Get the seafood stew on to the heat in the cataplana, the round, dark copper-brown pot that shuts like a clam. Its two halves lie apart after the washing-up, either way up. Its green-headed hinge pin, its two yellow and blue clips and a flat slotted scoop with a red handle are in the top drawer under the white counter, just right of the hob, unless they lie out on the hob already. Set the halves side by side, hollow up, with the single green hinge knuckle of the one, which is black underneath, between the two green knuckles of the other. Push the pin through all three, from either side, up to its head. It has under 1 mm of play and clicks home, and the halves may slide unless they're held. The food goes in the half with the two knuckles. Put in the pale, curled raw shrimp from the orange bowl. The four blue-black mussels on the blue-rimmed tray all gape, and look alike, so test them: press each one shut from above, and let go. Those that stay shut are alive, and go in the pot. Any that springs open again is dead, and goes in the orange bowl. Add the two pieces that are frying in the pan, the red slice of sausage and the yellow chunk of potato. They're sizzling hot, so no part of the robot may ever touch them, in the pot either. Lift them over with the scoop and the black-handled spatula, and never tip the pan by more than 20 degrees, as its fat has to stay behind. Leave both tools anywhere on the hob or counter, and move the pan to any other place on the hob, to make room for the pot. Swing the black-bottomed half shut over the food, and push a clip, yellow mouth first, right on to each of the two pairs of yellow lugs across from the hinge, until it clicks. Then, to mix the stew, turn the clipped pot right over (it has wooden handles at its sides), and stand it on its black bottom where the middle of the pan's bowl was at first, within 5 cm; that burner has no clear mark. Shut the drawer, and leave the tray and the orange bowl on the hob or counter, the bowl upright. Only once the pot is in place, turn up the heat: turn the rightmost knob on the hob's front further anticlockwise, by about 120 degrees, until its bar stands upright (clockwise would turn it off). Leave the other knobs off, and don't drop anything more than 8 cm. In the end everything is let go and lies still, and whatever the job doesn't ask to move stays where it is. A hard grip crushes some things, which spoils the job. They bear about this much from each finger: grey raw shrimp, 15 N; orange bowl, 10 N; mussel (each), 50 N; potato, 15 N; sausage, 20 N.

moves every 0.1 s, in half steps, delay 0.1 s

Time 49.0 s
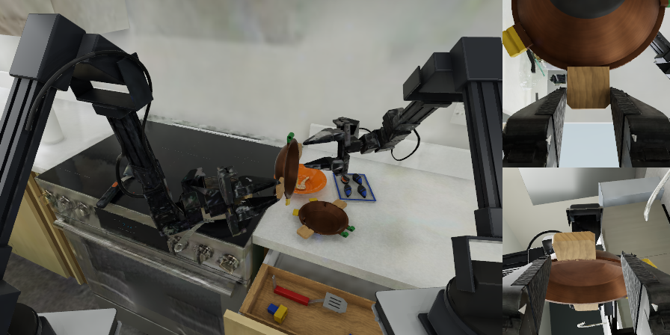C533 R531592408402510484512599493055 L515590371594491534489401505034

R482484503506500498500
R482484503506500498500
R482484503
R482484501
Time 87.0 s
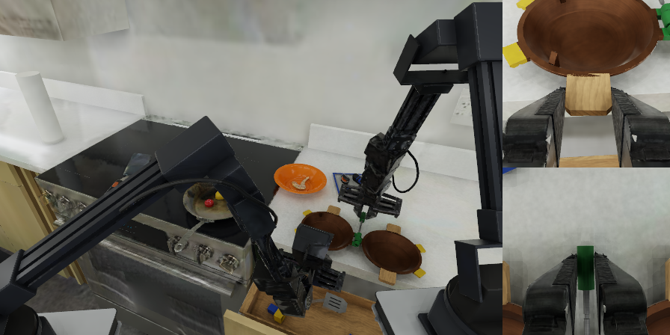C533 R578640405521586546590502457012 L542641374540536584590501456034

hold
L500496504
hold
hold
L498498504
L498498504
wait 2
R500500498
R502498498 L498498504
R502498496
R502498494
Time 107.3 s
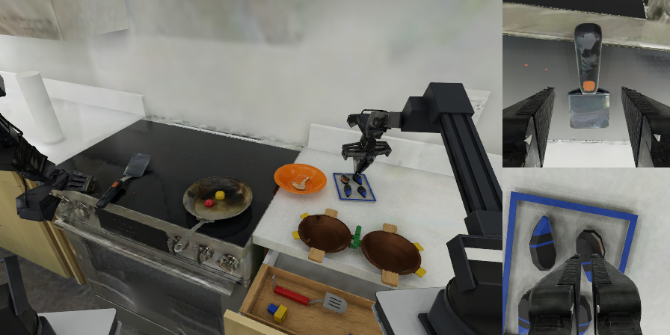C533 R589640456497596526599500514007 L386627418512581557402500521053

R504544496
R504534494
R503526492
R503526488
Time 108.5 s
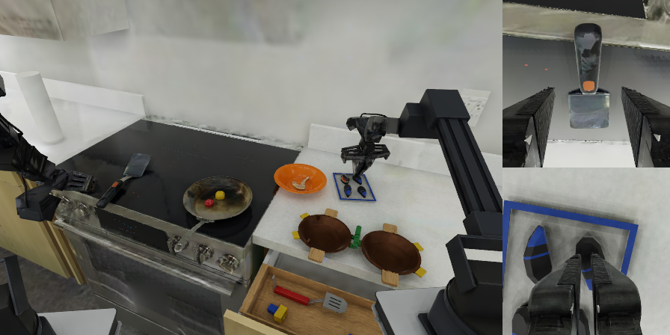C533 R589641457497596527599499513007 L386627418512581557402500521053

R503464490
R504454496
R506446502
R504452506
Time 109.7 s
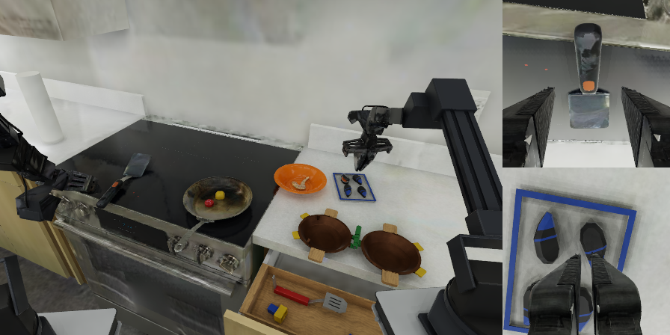C533 R588634456496597525599500513007 L386627418512581557402500521053

hold
R504500500
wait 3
R490502499500506500500
R478502500502510500500
R466506498500512498500
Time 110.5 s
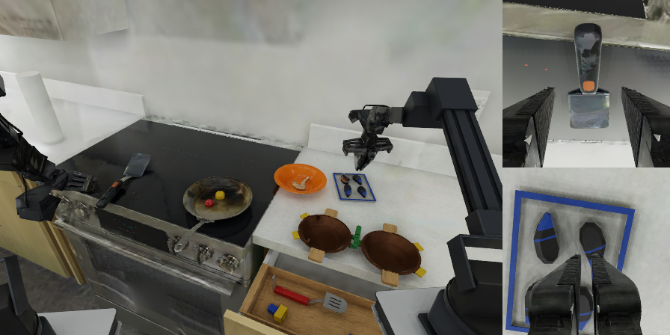C533 R589634456497597526600501508007 L386627418512581557402500521053

R454508495500512498500
R444508494500510500500
R442508494500508500500
R460518495
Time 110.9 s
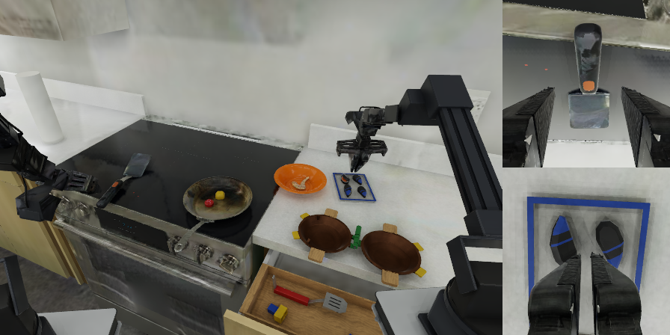C533 R582635455500596526600500498007 L386627418512581557402500521053

R478526496
R486536497
R490548493
R489558491
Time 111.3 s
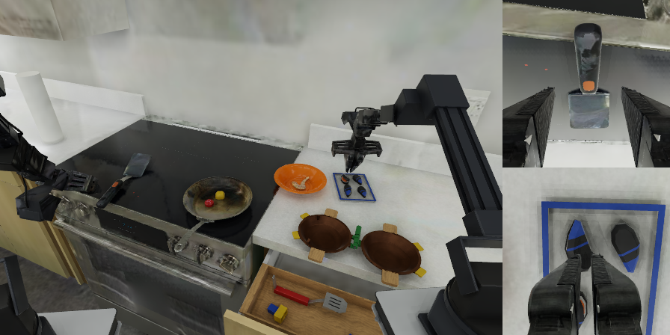C533 R581637456500596528600500498007 L386627418512581557402500521053

R491560491
R488546493
R489536491
R489530489
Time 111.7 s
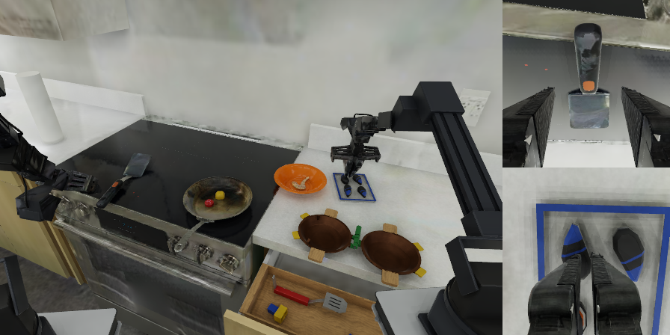C533 R581641456500596528600500498007 L386627418512581557402500521053

R489530489
R489528489
R491524489
R491526487
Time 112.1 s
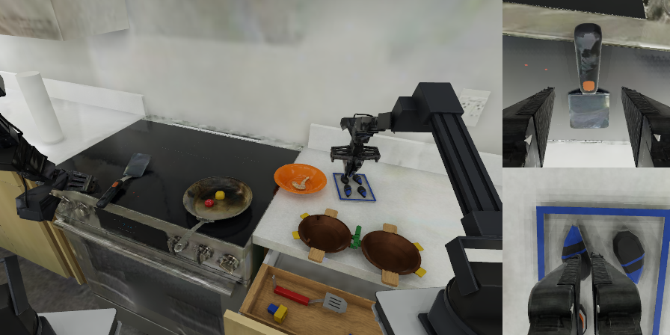C533 R581641457500596528600500498007 L386627418512581557402500521053

R491526487
R491506487
R491486485494498500500
R491476487
R491466489
R492458495
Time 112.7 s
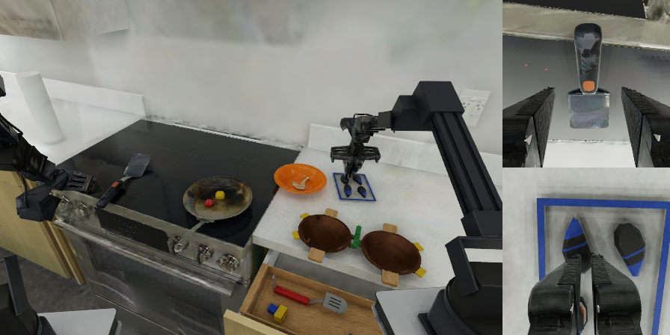C533 R581640455500597525600500498007 L386627418512581557402500521053

R492450501
R488464473
R480478444
R483484455
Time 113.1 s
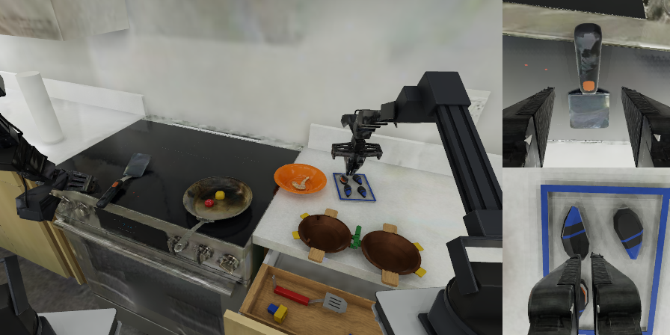C533 R580637449500597525600500498007 L386627418512581557402500521053

R482488451
R481494436
R485492453
R488502477
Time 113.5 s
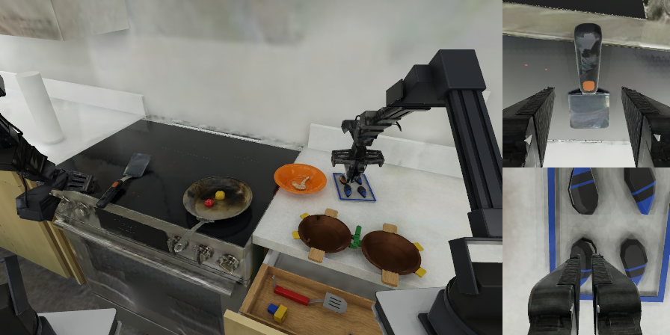C533 R578637441500597525600500498007 L386627418512581557402500521053

R493512491
R494522498
R494534494
R493544491
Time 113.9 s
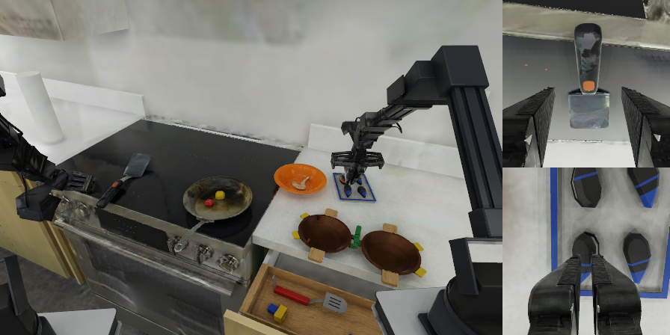C533 R577640441500596527600500498007 L386627418512581557402500521053

R492544493
R492532495
R493526491
R495526488
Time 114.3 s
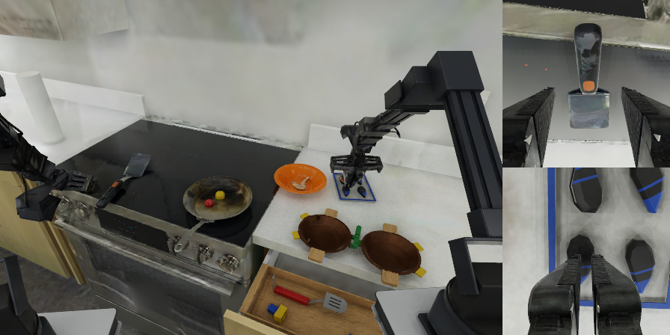C533 R577641442500596528600500498007 L386627418512581557402500521053

R493526485
R495526484
R495526484
R495526484
R493526483
R493506483
R495486484
R495476484
R495468486
R492460493
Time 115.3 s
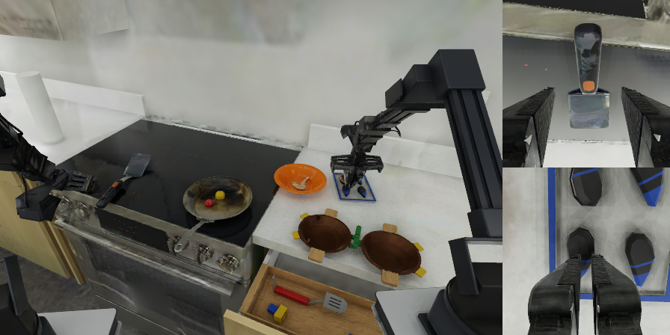C533 R577639440500597526600500498007 L386627418512581557402500521053

R494458498
R496468498
R494480498
R494488496
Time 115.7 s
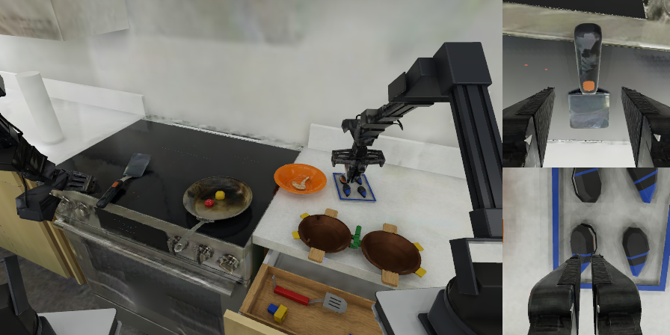C533 R577635440500597526600500498007 L386627418512581557402500521053

R496488498
R496488498
R494488500
R496490500
R496496500
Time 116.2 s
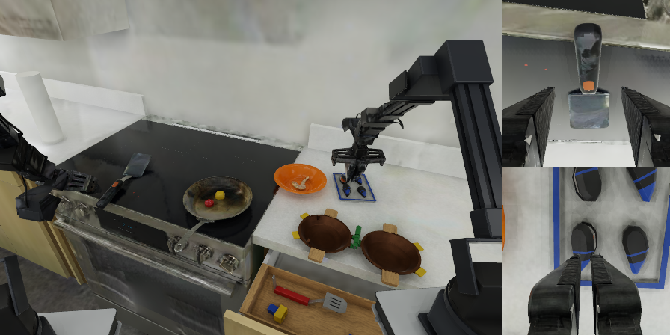C533 R577634440500597526600500499007 L386627418512581557402500521053

R498498500
hold
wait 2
R471490506504494500540
R443482512506488500540
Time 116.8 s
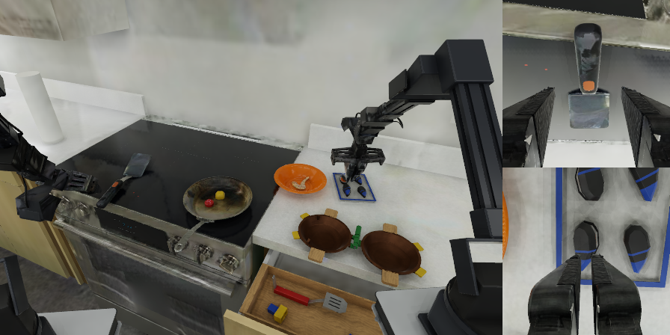C533 R575633440500596527600500500031 L386627418512581557402500521053

R429480513508486499540
R425478515510486499526
R427474517510486501513
R435476515510488501500
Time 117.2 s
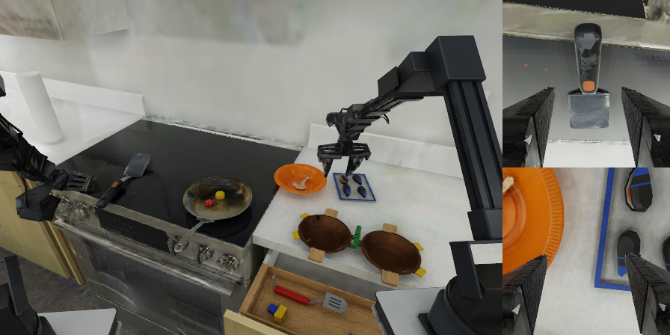C533 R563630442498595531600500508065 L386627418512581557402500521053

R435478517510488501500
R432476521512488503500
R434474521512488503500
R457478519508492503500
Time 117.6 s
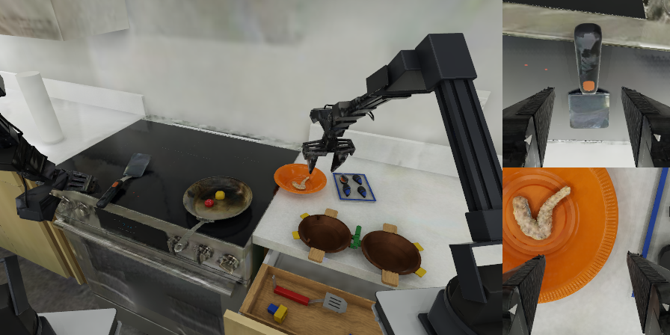C533 R551627444495594535599500516065 L386627418512581557402500521053

R464478519508494501500
R469482518508496501500
R469484516508496501500
R471484516508496503500
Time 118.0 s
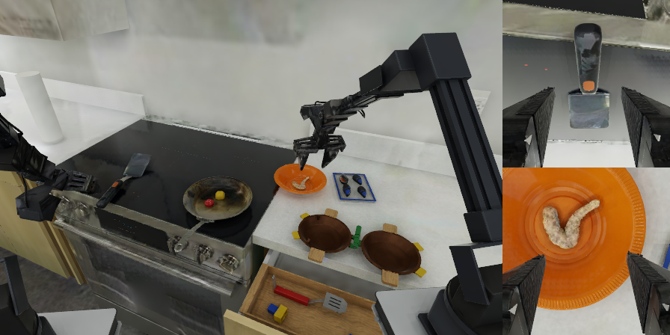C533 R546625445493593537598499519065 L386627418512581557402500521053

R475484516508496503500
R479484517508496503500
R481484515506496500500
R481484515506496500500
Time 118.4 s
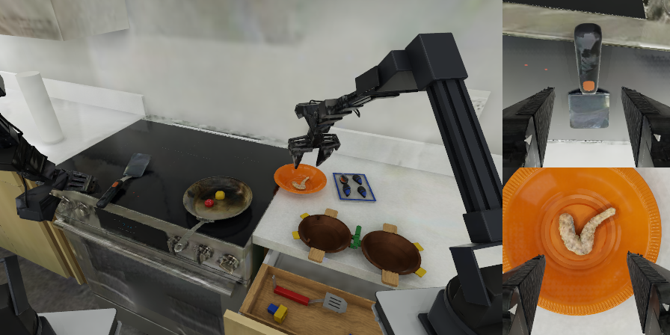C533 R542624446492592539598500521065 L386627418512581557402500521053

R479486513506496500500
R483488511506496502500
R491490511
R495488512
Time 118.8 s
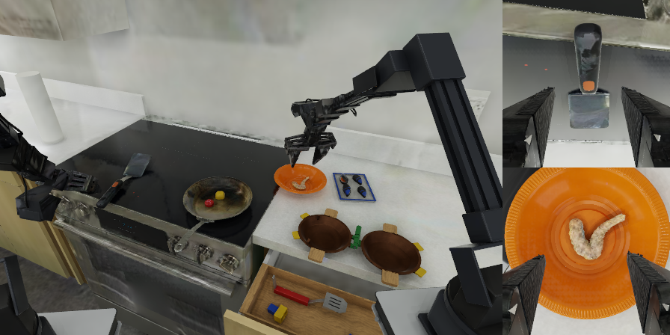C533 R540623447491591540597500523065 L386627418512581557402500521053

R499492510
R499492510
R497492510
R499492510
R500496504
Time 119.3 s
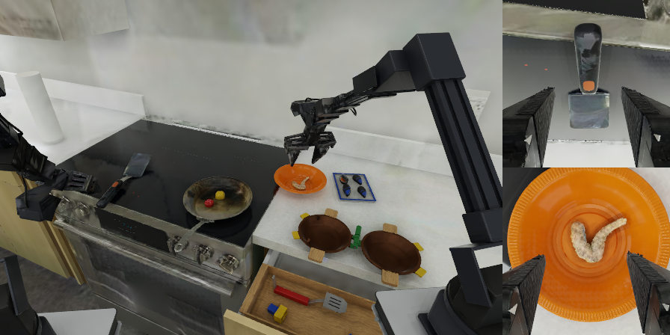C533 R539622448490591541597500523065 L386627418512581557402500521053

R500498502
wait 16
R500510500496518500500
R500518502492534499500
R498530500490540499500
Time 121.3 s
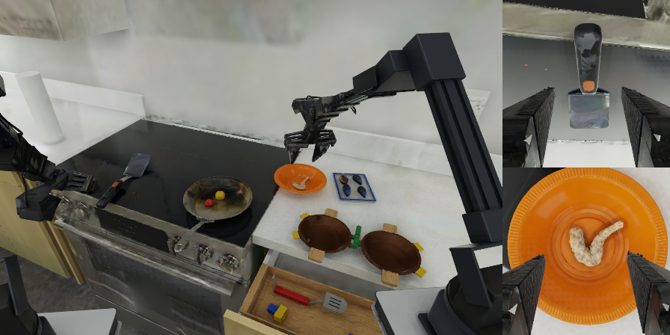C533 R540620450495591542600502508065 L386627418512581557402500521053

R492548493490538497500
R495554492490538495500
R497554490492540495500
R499552492494540494500
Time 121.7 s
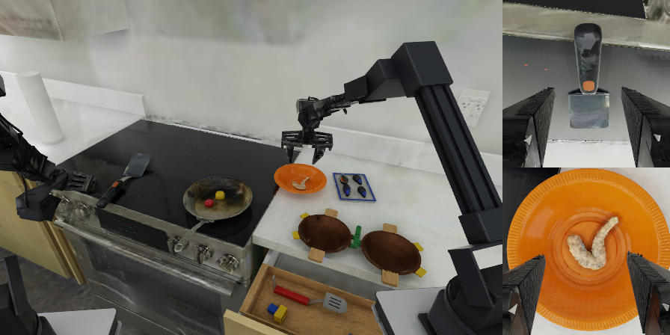C533 R540624450504592539599502484065 L386627418512581557402500521053

R499552492497540492500
R499552492501540492500
R497550492503540492500
R495548490505538490500
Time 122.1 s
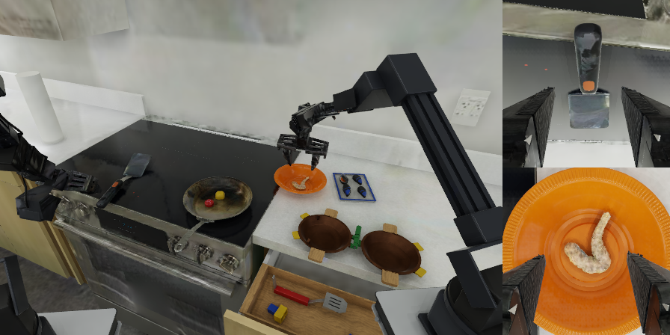C533 R540629451516591539590502457065 L386627418512581557402500521053

R493548487505536490500
R497556490505526492500
R501564490501514492500
R507560492498508494500
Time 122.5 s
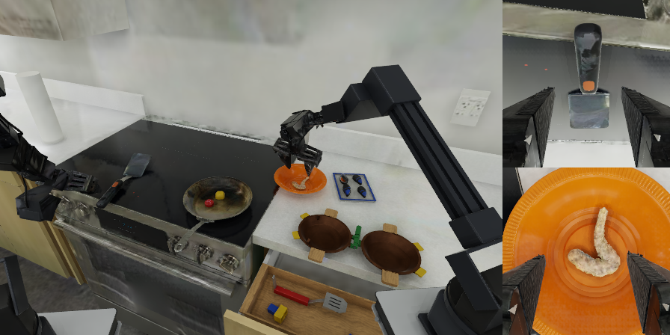C533 R539635451526588539580502441065 L386627418512581557402500521053

R505556492496504496500
R505550490
R503546488
R505544488
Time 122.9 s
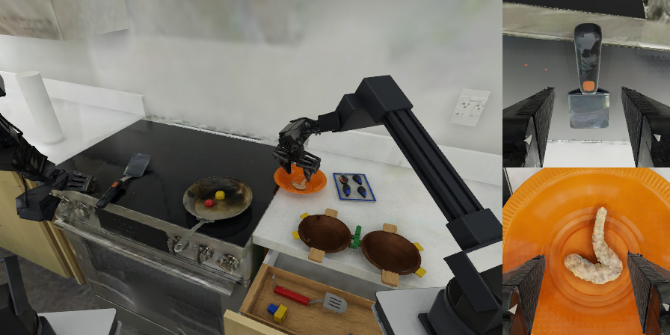C533 R539639451527588538580502439065 L386627418512581557402500521053

R505542490
R503542490
R503542490
R503536488
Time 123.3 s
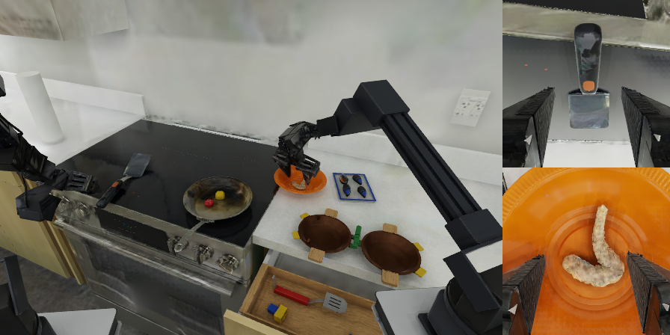C533 R539642451527588538580502440065 L386627418512581557402500521053

R503528488
R505526488
R505526488
R503528486
R505526488
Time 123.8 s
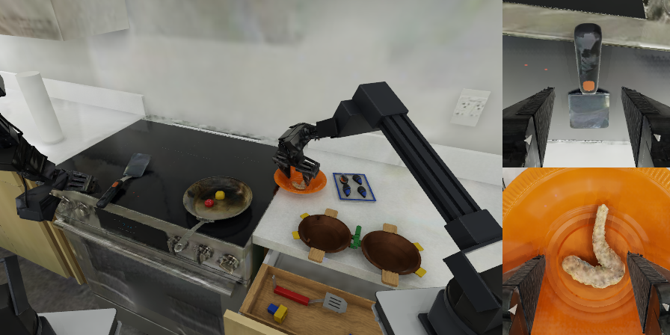C533 R539643451527588538580502439065 L386627418512581557402500521053

R503520490
R500512494
R498508494
R498504498
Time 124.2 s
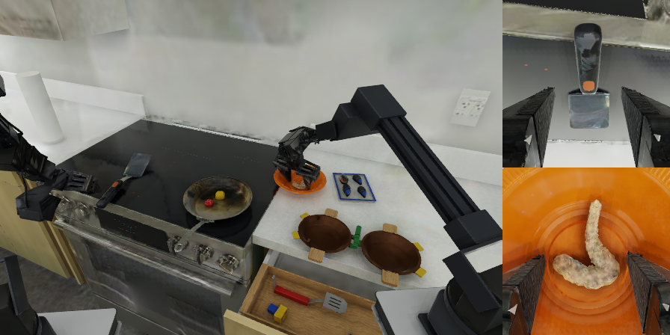C533 R540645450528588537580500439065 L386627418512581557402500521053

R498504496
R498504496
R498504498
hold
R498502498
R498502496
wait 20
R498500500500500500495
R498500502500500500495
R500500500500500500495
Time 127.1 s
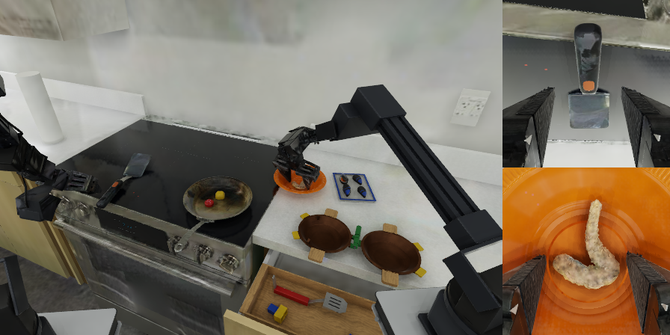C533 R540645450528588538580500440062 L386627418512581557402500521053

R500502500500500500495
R502500502500500500495
R502500502500500500495
R504502500500500500495
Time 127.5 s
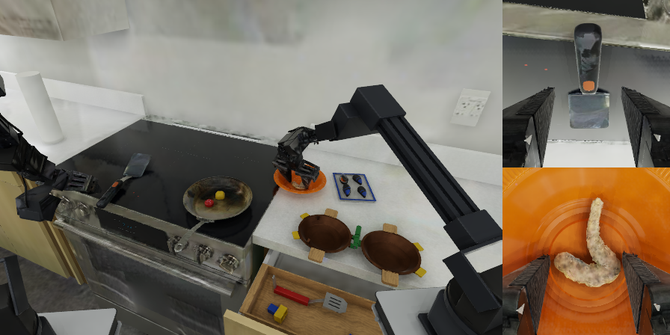C533 R539645450528588538580500440055 L386627418512581557402500521053

R504502500500500500495
R502500502500500500495
R502500502502500500495
R504502500500500500495
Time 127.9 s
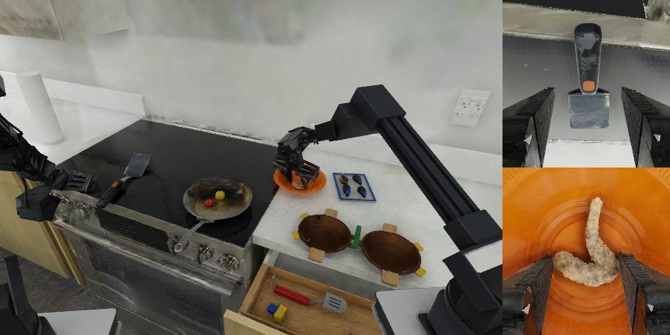C533 R539645450528588538580500440050 L386627418512581557402500521053

R504500502500500500495
R504500500500500500495
R504502498500500500495
R504500500500500500495
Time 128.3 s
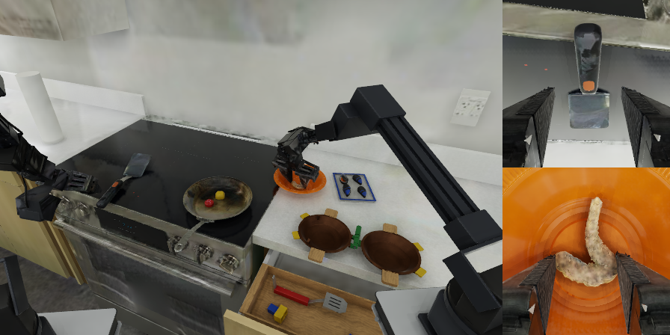C533 R539645450528588538580500440046 L386627418512581557402500521053

R504500500500500498495
R504502500500500498495
R504474500500500500508
R502450500
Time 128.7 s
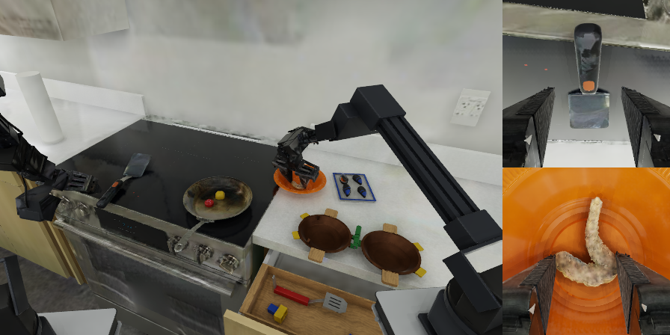C533 R539645450528588538580500440046 L386627418512581557402500521053

R502428502
R501408512
R499420518506500500500
R499444518506500500500
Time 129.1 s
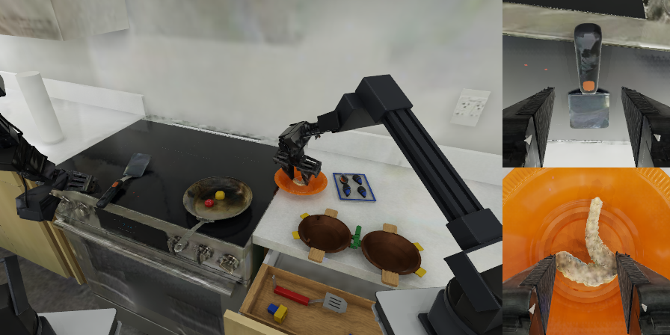C533 R540638448529589535580498440046 L386627418512581557402500521053

R499462516506500500500
R497466518506498500500
R497466518508498501500
R497466516506500500500
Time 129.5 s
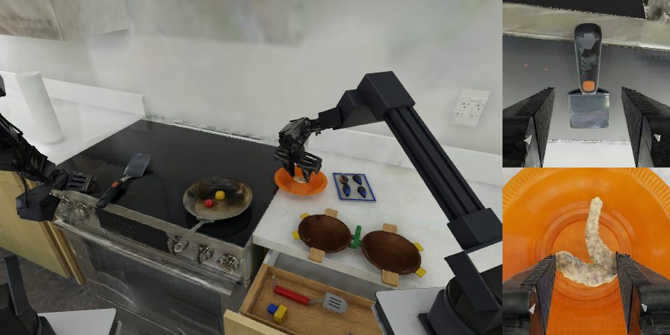C533 R540636448529589535580498440046 L386627418512581557402500521053

R499472514506500500500
R497480512
R497488508
R500494506
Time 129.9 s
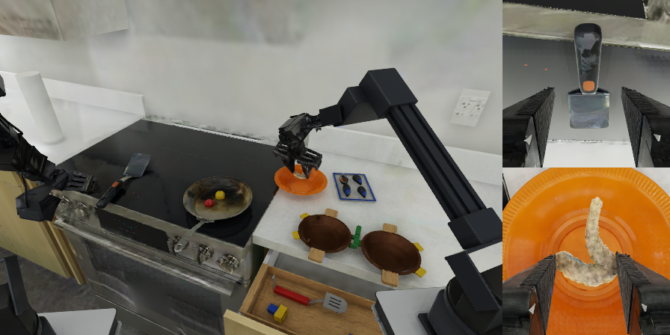C533 R540634449529589536580499440046 L386627418512581557402500521053

R498496504
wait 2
R500496504
R500500500
hold
